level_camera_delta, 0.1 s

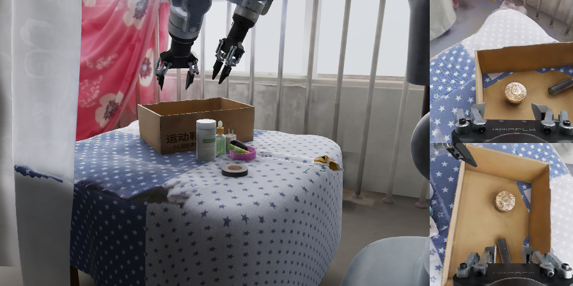R 8 111 1132, -41 91 3, -52 -26 82, 37. L -110 123 1001, -21 78 59, 94 -1 34, 67. Camera 298, 0 27 96, 100 0 0

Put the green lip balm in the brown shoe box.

R523508469503504502501 L499512465501503500501
